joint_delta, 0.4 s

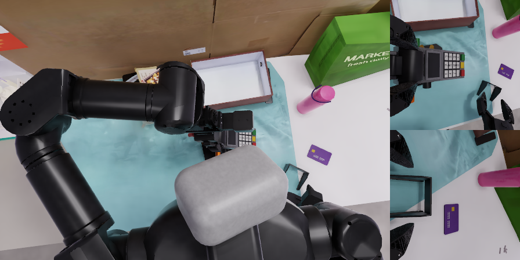R joints 81 -14 6 -134 -26 -9 -34, 85 -322 56, 60 -38 -70, -53 -85 1, 92. L joints -102 26 -91 -126 103 68 5, 251 -50 255, -7 -35 -94, -99 16 1, 54. Camera 139 44 1116, 16 -2 -99, -12 -99 0

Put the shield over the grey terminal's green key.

R487488507507485496485499 L500500500500500500500460
